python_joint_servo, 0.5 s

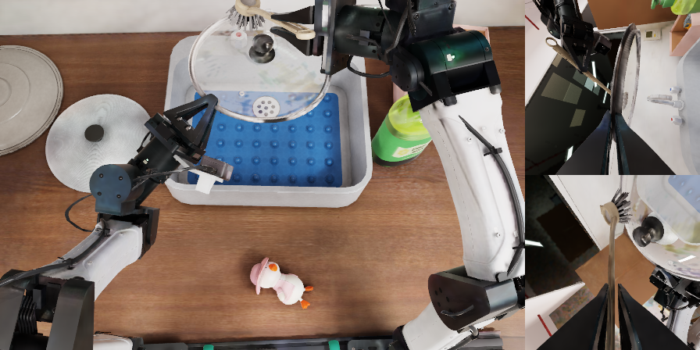R joints 15 102 120 -45 -45 106, 424 -21 429, 42 85 -32, -66 4 -75, 13. L joints -10 88 33 77 36 79, 375 82 312, 64 -71 30, 22 -21 -95, 6. Camera 31 16 894, 36 -2 -93, -3 -100 1
right.servo_j([0.264, 1.789, 2.088, -0.788, -0.792, 1.848])
right.gripper.move(0.013)
left.servo_j([-0.183, 1.540, 0.585, 1.338, 0.627, 1.370])
left.gripper.move(0.006)

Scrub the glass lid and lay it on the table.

right.servo_j([0.470, 1.391, 1.686, -0.760, -0.632, 1.960])
right.gripper.move(0.000)
left.servo_j([-0.182, 1.538, 0.589, 1.364, 0.623, 1.369])
left.gripper.move(0.000)
